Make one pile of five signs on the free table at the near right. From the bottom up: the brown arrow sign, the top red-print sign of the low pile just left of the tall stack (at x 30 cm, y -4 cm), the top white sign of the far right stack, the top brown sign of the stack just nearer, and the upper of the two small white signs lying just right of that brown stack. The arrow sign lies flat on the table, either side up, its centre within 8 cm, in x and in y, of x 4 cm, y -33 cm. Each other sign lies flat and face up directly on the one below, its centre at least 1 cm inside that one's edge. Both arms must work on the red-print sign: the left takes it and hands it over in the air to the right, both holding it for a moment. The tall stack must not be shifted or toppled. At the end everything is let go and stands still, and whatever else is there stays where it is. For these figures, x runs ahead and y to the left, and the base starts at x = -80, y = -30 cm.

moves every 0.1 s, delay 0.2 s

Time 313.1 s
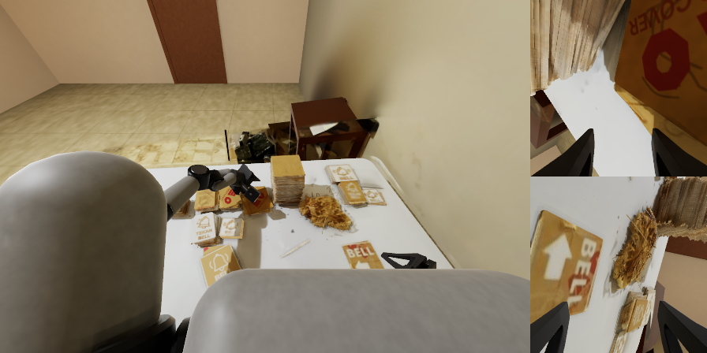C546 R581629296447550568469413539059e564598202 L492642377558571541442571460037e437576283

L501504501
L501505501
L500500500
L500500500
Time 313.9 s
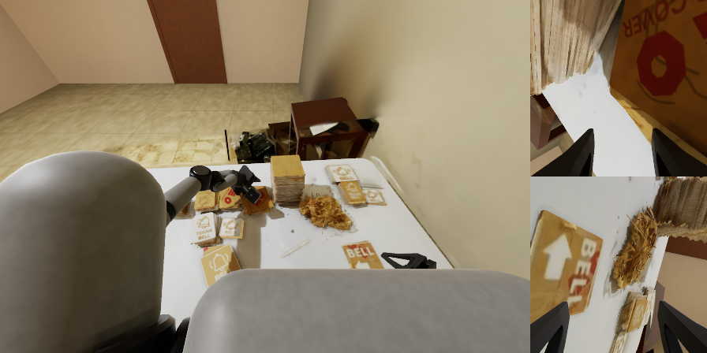C546 R581629296447550568469413539059e564598202 L493643378558570541442571461037e438577284

L500498499
L499498496
L498499493
L496502488
L497503484
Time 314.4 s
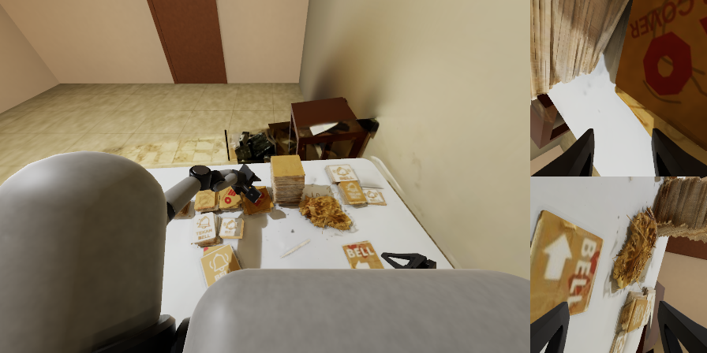C546 R581629296447550568469413539059e564598202 L493642377558570542442572461037e436577282

L498504482
L498503483
L498503485
L498503487
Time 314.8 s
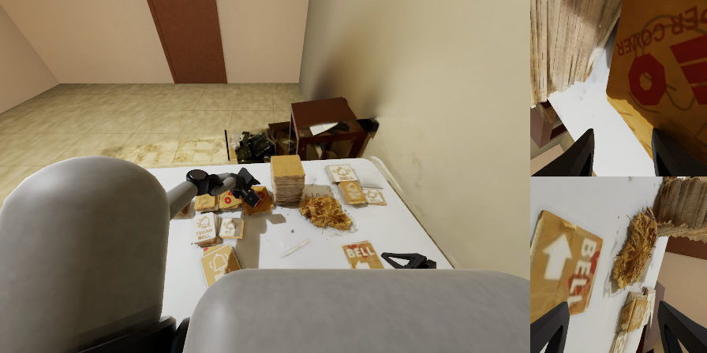C546 R581629296447550568469413539059e564598202 L492642372558570542442572461037e433576278

L498495492
L499486496
L499484494502493499500
L498489488505486498500
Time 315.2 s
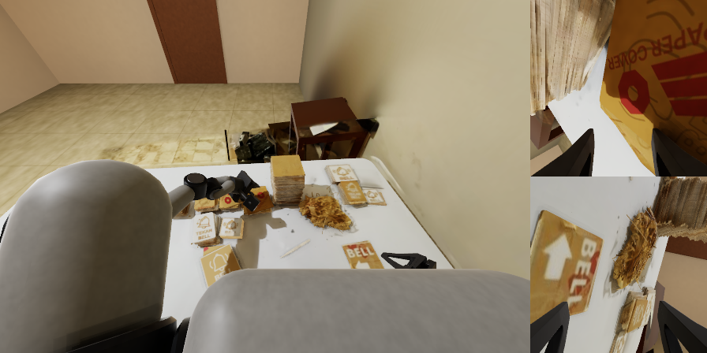C546 R581629296447550568469413539059e564598202 L492640369558570541443571460037e429576274

L499499478505483497500
L498508474504483497500
L499506476505483498500
L499502479506483498500
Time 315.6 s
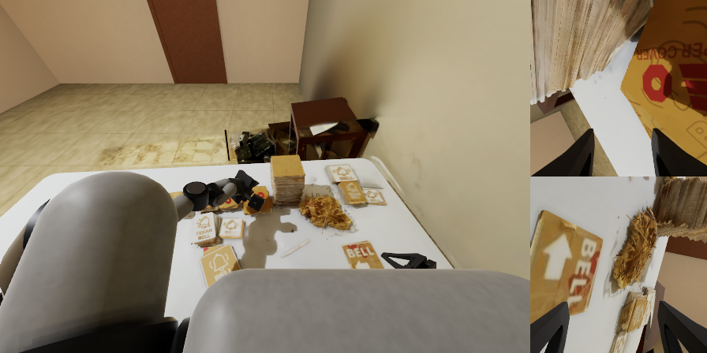C546 R581629296447550568469413539059e564598202 L492635365549564560455577455037e424576265

L500501478506483497500
L500502477506482497500
L501502478506482497500
L502501479506483497500
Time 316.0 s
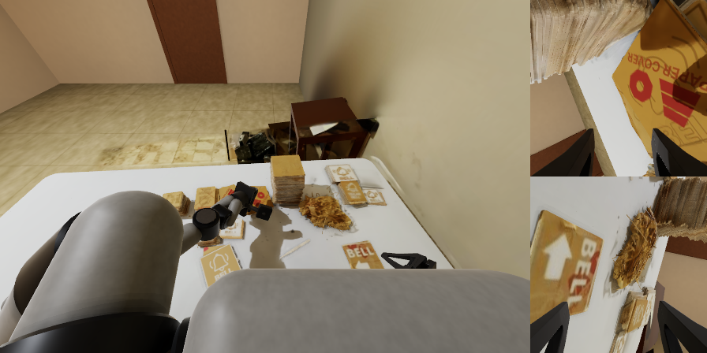C546 R581629296447550568469413539059e564598202 L490635358533556576469583453037e424581254

L503498480507483496500
L503496481508482496500
L503498480507482496500
L504498481507482496500
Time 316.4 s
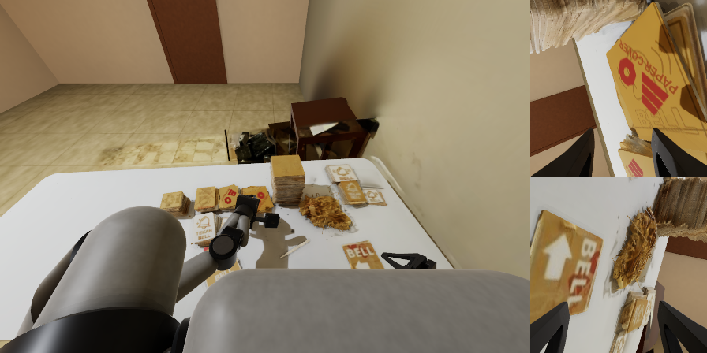C546 R581629296447550568469413539059e564598202 L490635350513547587483588456037e430589245

L502497482507483496500
L502499484506484496500e526516488
L501501488504489498500e519510493
L502499492503491498500
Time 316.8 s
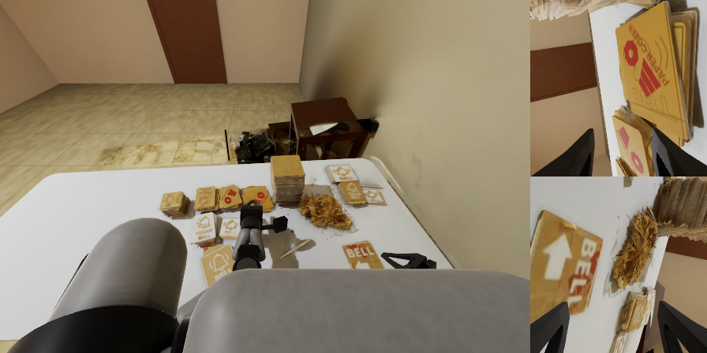C546 R581629296447550568469413539059e564598202 L490634343494538592498593462037e440597238

L499497493504491499500
L502499491503492498500
L502501490503493498500
L501499493502495499500
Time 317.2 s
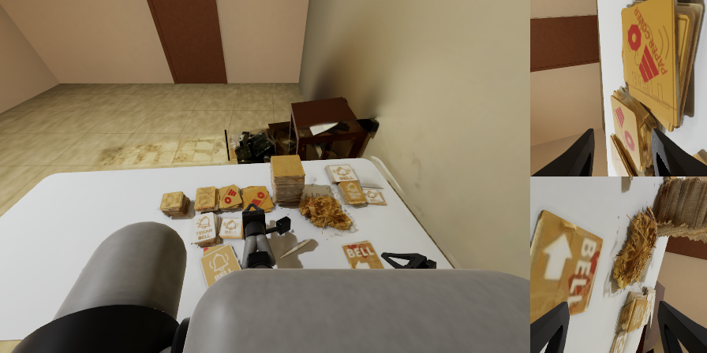C546 R581629296447550568469413539059e564598202 L490633341485534593503594466037e446600236

L501500494502495499500
L500499494502494499500
L501500495501495499500
L501499498
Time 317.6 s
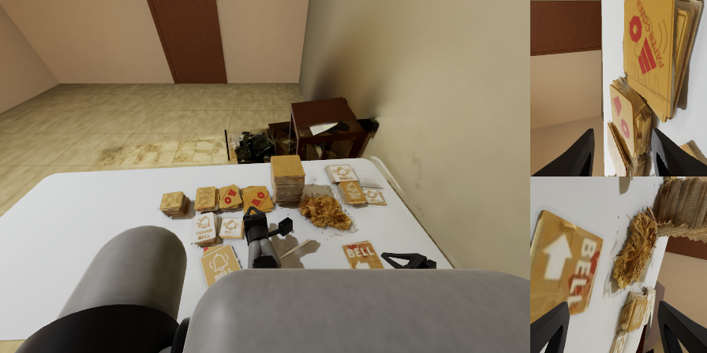C546 R581629296447550568469413539059e564598202 L490633338477531592508595470037e451602233

hold
hold
hold
L501499502499503501500
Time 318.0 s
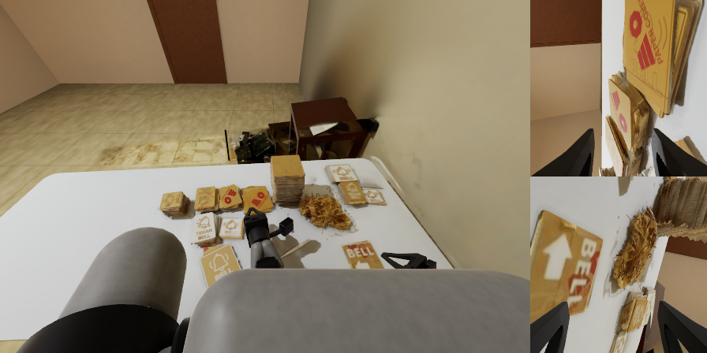C546 R581629296447550568469413539059e564598202 L490633338475531592509595470037e452602233

L501500505498506501500
L499500512496512502500
L497496520495516503500
L493494525494518504500
L493494525494519504500
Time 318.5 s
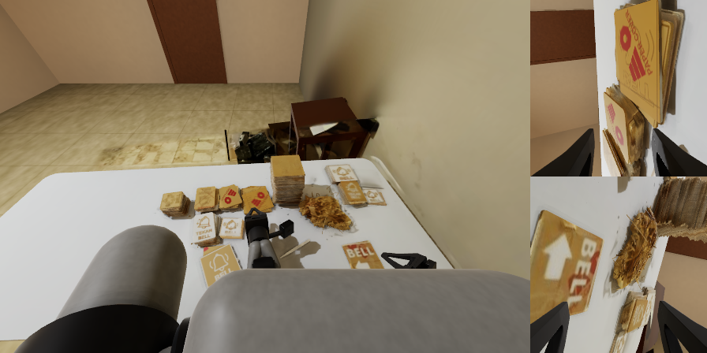C546 R581629296447550568469413539059e564598202 L491635340488536592502593464037e445599236

L494495523494519504500
L494496522493519504500
L495495523493519504500e469468528
L494493524494519504500e473467530
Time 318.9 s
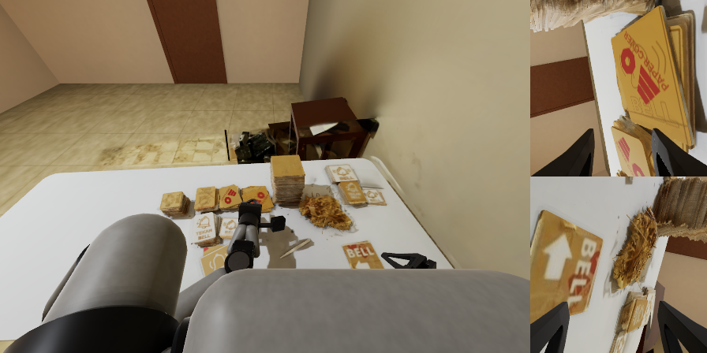C546 R581629296447550568469413539059e564598202 L490635348511546588488589455037e431590244

L493493525494519504500
L491496524494518505500
L493495523494518504500
L494494524494518504500
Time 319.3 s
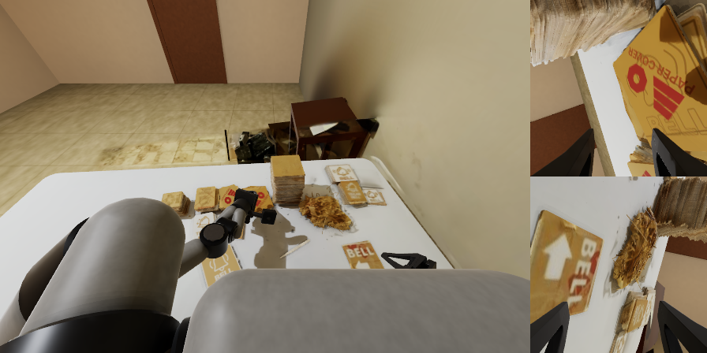C546 R581629296447550568469413539059e564598202 L490634355530553579474584453037e423580253

L492493525494518504500
L493493525494518504500
L496491526494518503500
L498489527494518502500
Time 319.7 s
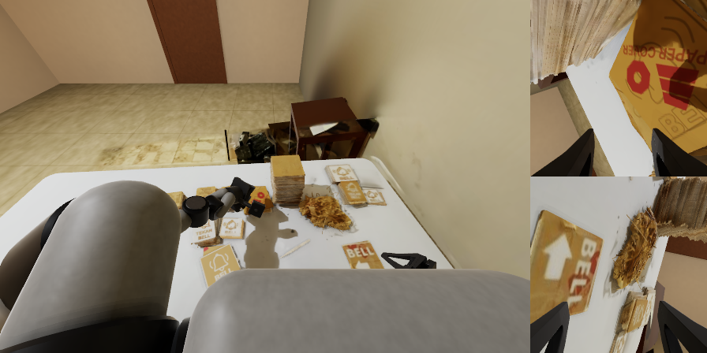C546 R581629296447550568469413539059e564598202 L488635363548564560455576454037e422573264

L503492526496513501500
L508496523499508501500
L512500516499507500500
L509502513499506500500
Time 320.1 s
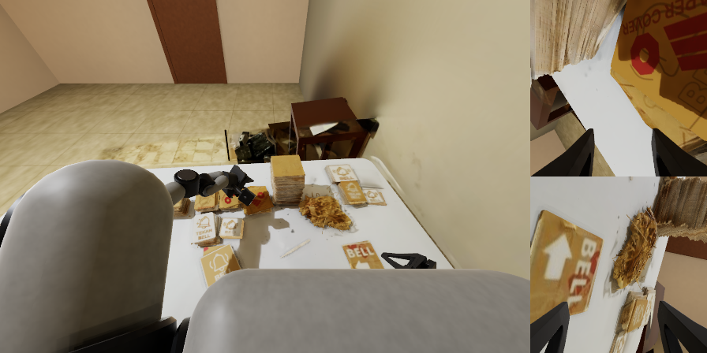C546 R581629296447550568469413539059e564598202 L488634372556569545444572458037e426571275

L503499510
L504494510
L504497507
L505499507
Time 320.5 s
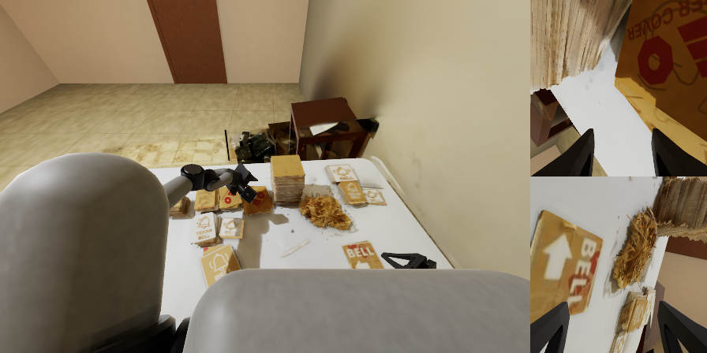C546 R581629296447550568469413539059e564598202 L491637374558571540442571459037e431573280

L504500507
L504499507
L504498507
L502495506
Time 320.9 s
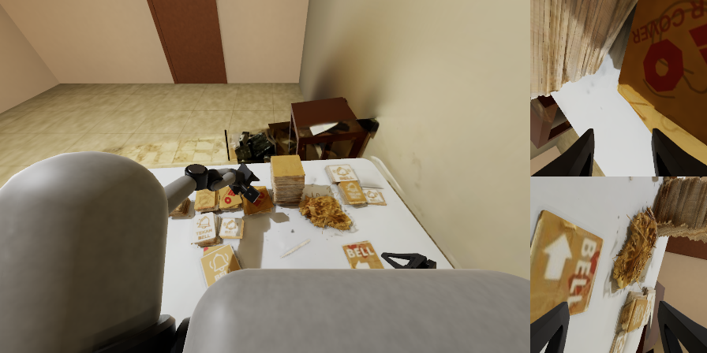C546 R581629296447550568469413539059e564598202 L493639375558571540442570459037e433574281

L500494505
L499494504
L499494504
L499494504
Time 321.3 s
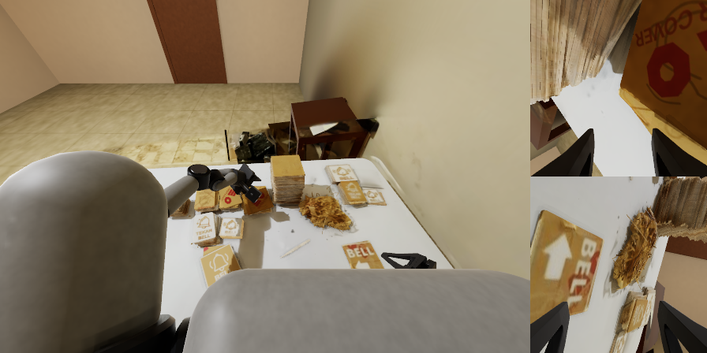C546 R581629296447550568469413539059e564598202 L493640376558571540442571459037e434575282

L499494504
L499495503
L499497502
hold
hold
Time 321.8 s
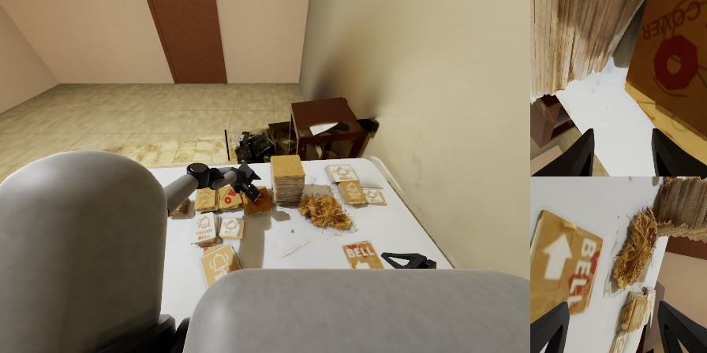C546 R581629296447550568469413539059e564598202 L493638377558570541442571460037e435574282

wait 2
L500504502499500500500
L500509504
L500510504
L501508503
L501506502
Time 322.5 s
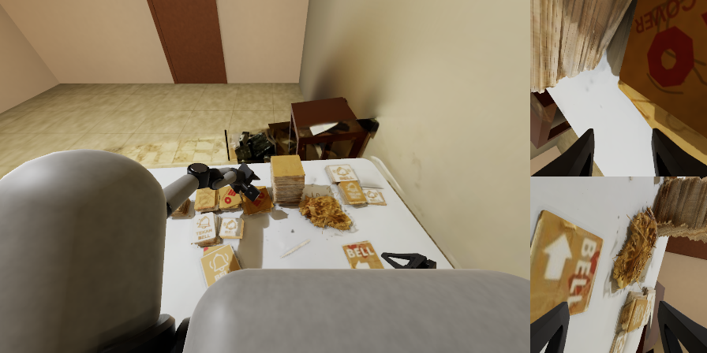C546 R581629296447550568469413539059e564598202 L493641378558571540442571459037e436575284

L501505501
L501502496
L500500491
L499501486
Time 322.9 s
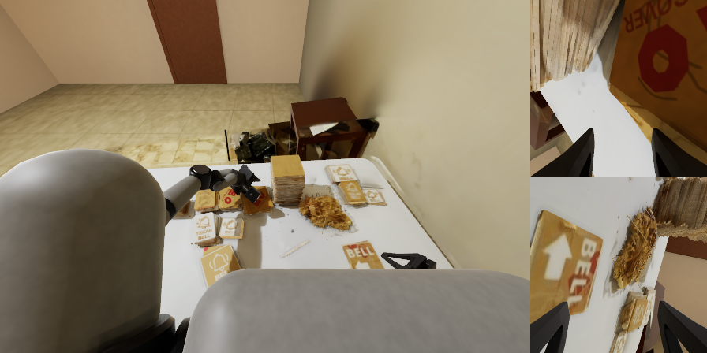C546 R581629296447550568469413539059e564598202 L493643378558571540442571460037e437576284

L496506481
L497509477497499501500
L498508477
L497507480
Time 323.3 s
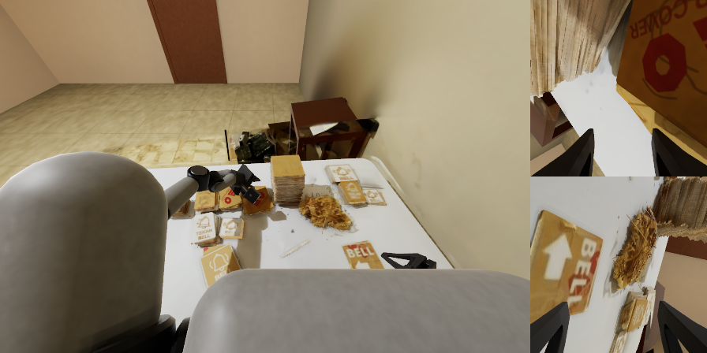C546 R581629296447550568469413539059e564598202 L493641375558569542442572461037e434575281

L497507482
L498499488
L500490493
L500488490501493500500
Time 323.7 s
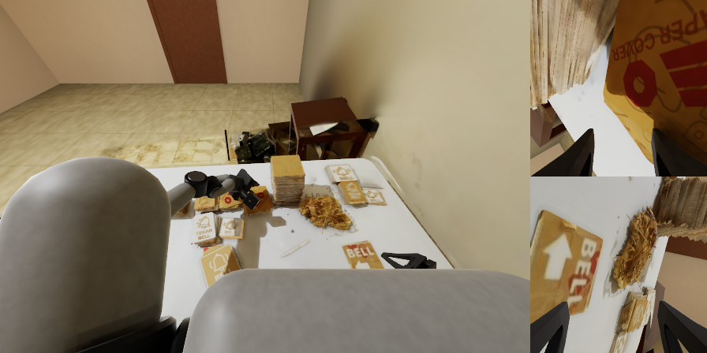C546 R581629296447550568469413539059e564598202 L492641370558570542442571460037e429575276

L498493484504486499500
L499503474504484498500
L499513469503483497500
L498510471504482497500
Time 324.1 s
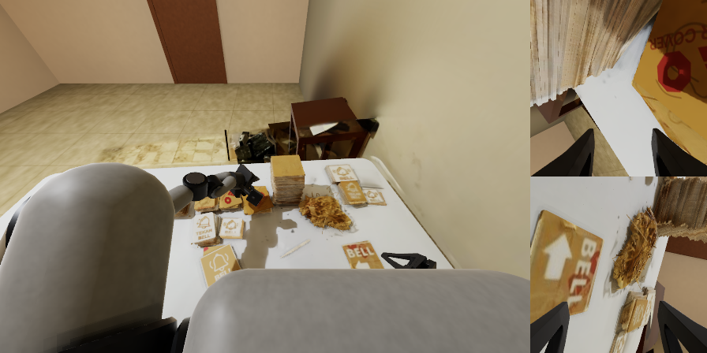C546 R581629296447550568469413539059e564598202 L492633368552565556451576457037e425574269

L500505474505483497500
L501505474504483498500
L501506474504483497500
L502505474505483496500
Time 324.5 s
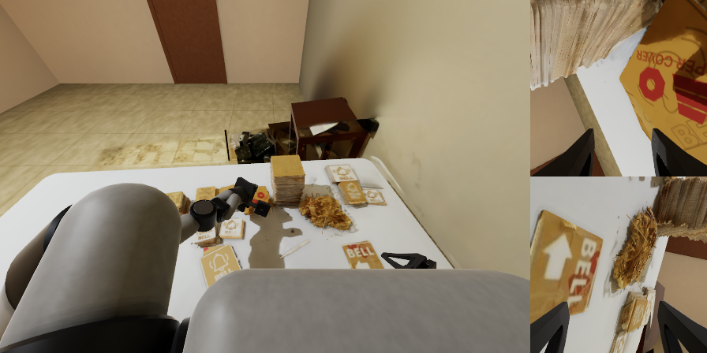C546 R581629296447550568469413539059e564598202 L491634361537557573465582454037e423578258

L501505475505482497500
L504503475505482496500
L506500476506482495500
L504501477506482496500
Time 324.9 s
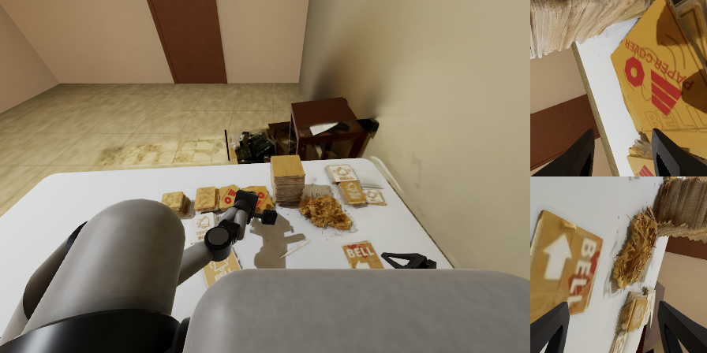C546 R581629296447550568469413539059e564598202 L490634354521550584477586455037e427584250

L505501476505482495500e524520484
L504501478505483495500e525518486
L502502481504485497500
L501503485503489498500
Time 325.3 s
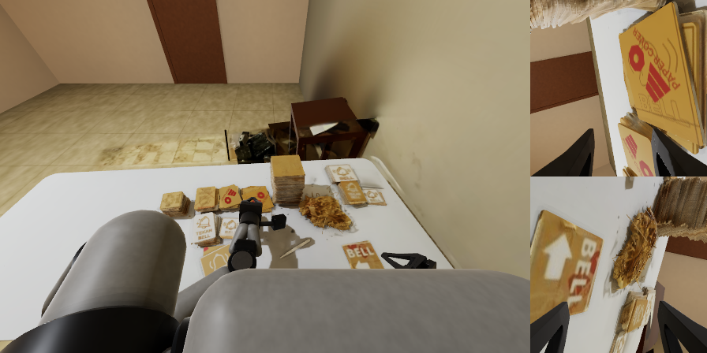C546 R581629296447550568469413539059e564598202 L490632346498538592494592462037e436594243

L503503486502491497500
L502503487502492498500
L504503487501492498500
L503504487501492498500
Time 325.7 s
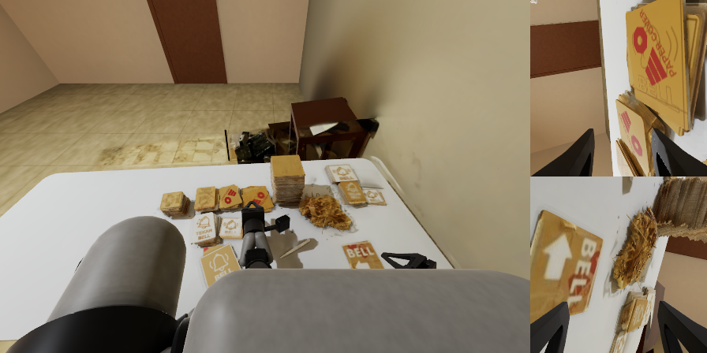C546 R581629296447550568469413539059e564598202 L490632342486533593501594467037e444599239

L502502490501495498500
L502503489500495498500
L501502489501494498500
L503503491500496498500
